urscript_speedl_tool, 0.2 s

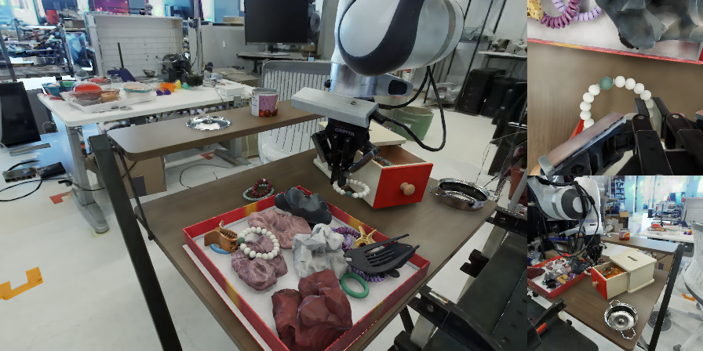R 159 277 530, 0 100 -1, -74 0 67, 12. Camera 336, 2 46 89, 100 -4 0

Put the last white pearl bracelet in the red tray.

speedl(in_tool([0.000, 0.000, 0.000, 0.00, 0.00, 0.00]), a=5)
rq_move(255)
